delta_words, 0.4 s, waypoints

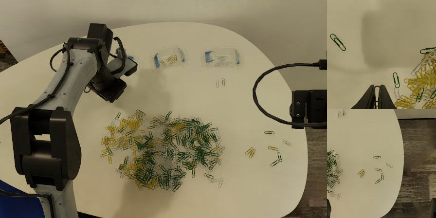R 280 560 265, 2 90 43, 100 0 -3, 98. L -180 785 432, 6 99 10, 78 2 -62, 7. Camera 853, -4 90 44, 100 4 0

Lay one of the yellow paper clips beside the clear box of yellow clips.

R right 0 open 1 L right 130 up 1 away 76 tipaway 5 ccw 27 tipright 6 close 2
